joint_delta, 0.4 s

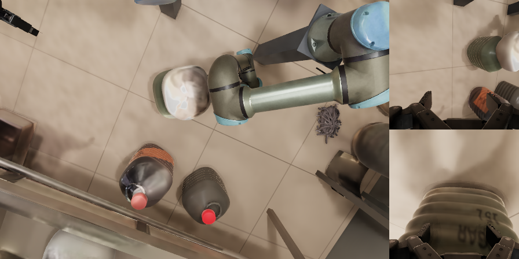R joints 220 29 88 -241 -100 1, -337 -46 152, -23 52 -82, -82 -56 -12, 87. L joints 206 -59 114 -129 -71 -65, -402 621 637, -18 -41 -89, 1 -91 42, 87. Camera -314 85 1531, -18 -14 -97, 43 -90 5

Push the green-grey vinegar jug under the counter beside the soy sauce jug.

R501503493486498500501 L500500500500500500501
